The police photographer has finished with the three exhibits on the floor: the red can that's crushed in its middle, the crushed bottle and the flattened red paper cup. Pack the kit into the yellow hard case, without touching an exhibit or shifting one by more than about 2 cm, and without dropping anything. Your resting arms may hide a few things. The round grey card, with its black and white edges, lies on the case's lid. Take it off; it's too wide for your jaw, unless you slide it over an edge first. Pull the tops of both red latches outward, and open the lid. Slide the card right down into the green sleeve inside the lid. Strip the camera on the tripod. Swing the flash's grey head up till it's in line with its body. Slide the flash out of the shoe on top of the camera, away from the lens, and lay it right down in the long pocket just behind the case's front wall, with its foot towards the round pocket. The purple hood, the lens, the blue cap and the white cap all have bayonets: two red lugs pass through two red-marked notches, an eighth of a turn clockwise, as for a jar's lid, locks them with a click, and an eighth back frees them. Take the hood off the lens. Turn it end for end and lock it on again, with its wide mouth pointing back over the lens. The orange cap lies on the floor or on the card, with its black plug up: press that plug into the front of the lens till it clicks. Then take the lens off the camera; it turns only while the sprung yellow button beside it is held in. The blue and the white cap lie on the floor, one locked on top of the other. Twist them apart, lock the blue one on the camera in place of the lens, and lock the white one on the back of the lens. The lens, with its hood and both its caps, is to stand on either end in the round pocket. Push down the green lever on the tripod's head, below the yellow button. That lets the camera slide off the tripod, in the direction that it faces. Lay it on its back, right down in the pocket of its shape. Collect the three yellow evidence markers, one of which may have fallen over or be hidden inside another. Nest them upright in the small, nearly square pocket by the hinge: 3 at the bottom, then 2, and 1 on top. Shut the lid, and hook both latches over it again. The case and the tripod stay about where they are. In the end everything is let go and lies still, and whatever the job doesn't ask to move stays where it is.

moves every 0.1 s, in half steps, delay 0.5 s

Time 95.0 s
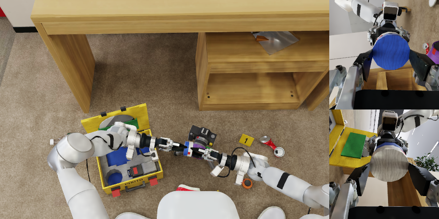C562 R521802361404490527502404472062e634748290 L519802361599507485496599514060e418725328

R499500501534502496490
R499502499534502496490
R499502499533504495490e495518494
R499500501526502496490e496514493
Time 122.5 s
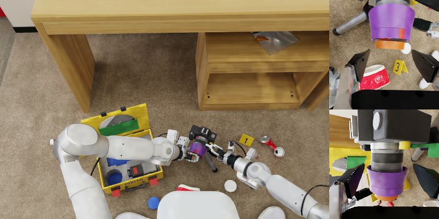C562 R545834375436549559552584486070e639752272 L526832362547587516584461464074e424710332

R504496480536488453491e501502486 L559530557509522537500e611550535
R501498480534488451500e499508487 L560538519504540531500
R501496486533488450500 L531524505500526518500
R497496487532488448500 L507506507501506504500e501534501
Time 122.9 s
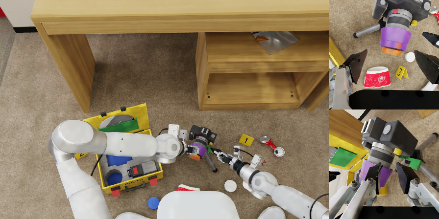C562 R551832372446549568576564514009e643745267 L526819371529591529595477477080e430704333

R492498485527488446500 L492500509e475540498
R492498485527488446500 L499502499
R491496492515494471500 L504498499
R490500495503498495500
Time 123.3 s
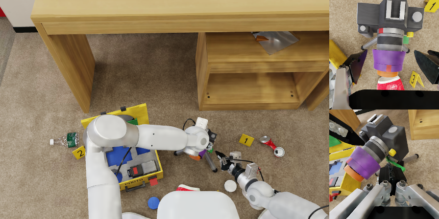C562 R554831369458548577591524534000e644745266 L537825377514595528591499458080e447709339

R496496501
R497496503
hold
hold
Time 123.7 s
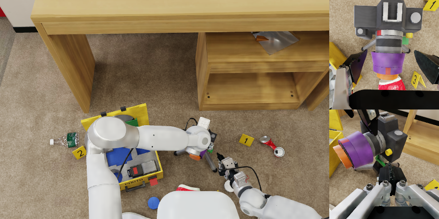C562 R554832367469547583590487541000e643747267 L536825378514595529591499459080e447712339

hold
hold
hold
L502526509
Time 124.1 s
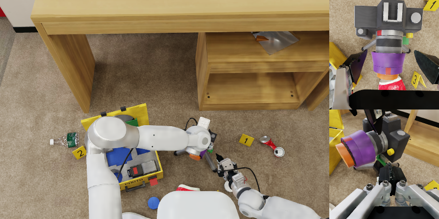C562 R553831367469546583590487542000e643748267 L536825378514595529591499459080e447713339

L505546514
L504552510
L504542510e509544498
L504524507e501536499
L505520503
L504516507
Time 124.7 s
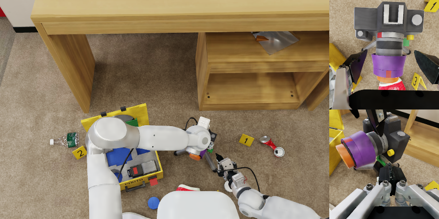C562 R553831367468546583590487542000e643748267 L537830380514595529591499459080e448716339

L504518504
L504518502
L504516504
L504516502
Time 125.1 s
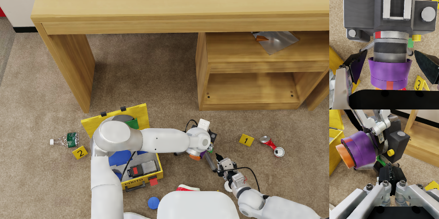C562 R553831367468546583590487542000e643748267 L537835381514595529591499459080e450721339

L503516503
L504514502
L503508500500502500460
L501502499500502500460
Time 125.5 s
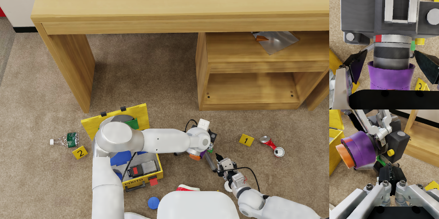C562 R553831367468546583590487542000e643748267 L538839382514595529591499459080e451724339

L501502499500500500468
L501500499500500500479e499508499
L500500497500500500479
L500500497500500500479
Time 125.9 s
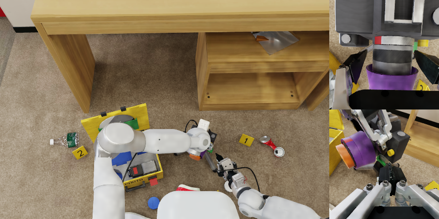C562 R553831367468546583590487542000e643748267 L538841383514595529591499459071e452725339

hold
hold
hold
hold
